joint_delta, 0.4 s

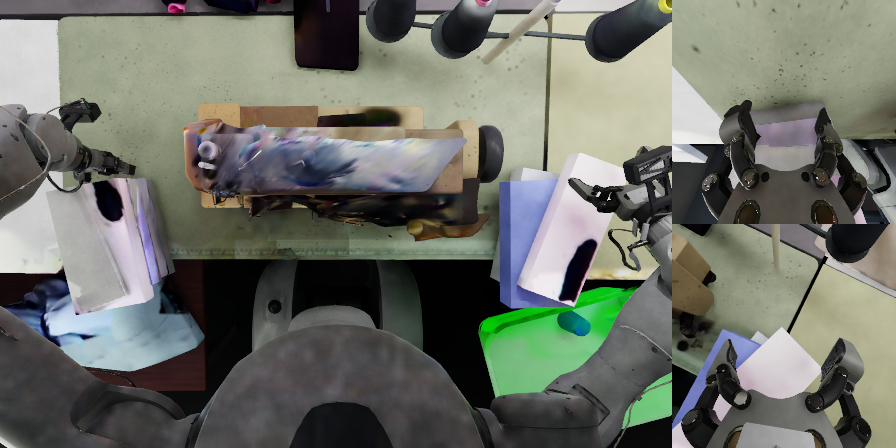R joints -105 -56 138 -108 -30 -47 65, 354 -484 201, 72 28 -64, 40 -92 4, 121. L joints 162 46 -102 -65 -47 -11 -43, 359 508 51, -14 0 -99, 1 -100 0, 81. Camera 298 -2 938, -7 1 -100, -1 -100 -1

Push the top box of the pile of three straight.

R469628512608539442516500 L508524478581473469432537
